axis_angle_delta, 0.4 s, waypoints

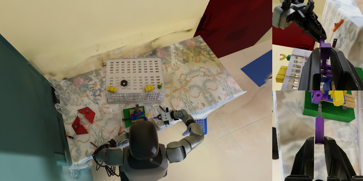R 256 -136 76, 11 73 -67, 96 10 27, 11. L 188 -49 86, 39 -92 -3, -21 -5 -98, 13. Camera -43 47 1163, 43 -3 -90, -6 -100 0

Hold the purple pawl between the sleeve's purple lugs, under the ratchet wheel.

right position: 0.0 0.0 0.0; rotation: 0.24 0.06 0.97 0.1; gripper: 0.0
left position: 0.8 0.2 -0.4; rotation: 0.02 0.50 0.87 0.2; gripper: 0.0
